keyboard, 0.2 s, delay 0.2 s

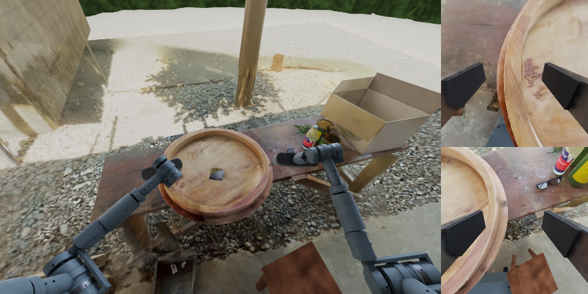R 301 694 580, 4 82 57, 100 0 -8, 88. L -267 743 545, -22 86 45, 90 1 43, 88. Base. Camera 908, 0 71 70, 100 0 0

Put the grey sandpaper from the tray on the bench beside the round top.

R> a1 x1 L> a1 x1 B -2 2 -0.9
